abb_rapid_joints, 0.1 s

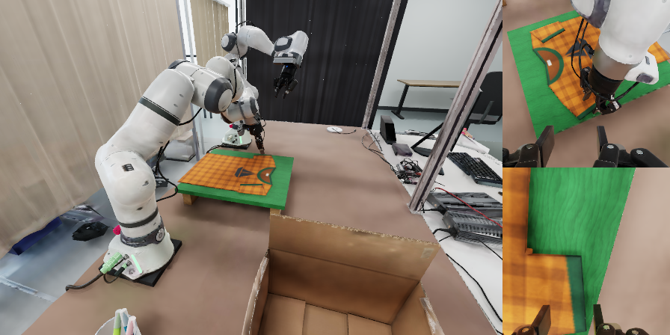R joints 55 43 27 -86 -43 125 -93, 232 175 132, 29 6 -96, -22 98 -1, 44. L joints -49 -37 24 -139 -20 106 91, 301 289 420, -22 -52 -82, -92 40 0, 44. Camera 456 -922 649, -22 84 -49, 97 25 0
T_ROB_R: MoveAbsJ [55.2,43.1,26.6,-85.7,-42.5,125.4,-93.0], vmax, fine, tool0;
T_ROB_R: g_MoveTo 44.1;
T_ROB_L: MoveAbsJ [-48.8,-37.1,24.4,-139.2,-20.2,106.4,90.6], vmax, fine, tool0;
T_ROB_L: g_MoveTo 44.4;

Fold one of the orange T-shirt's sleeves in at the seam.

T_ROB_R: MoveAbsJ [55.9,44.9,26.0,-85.0,-43.4,126.6,-92.4], vmax, fine, tool0;
T_ROB_R: g_MoveTo 43.7;
T_ROB_L: g_MoveTo 44.1;
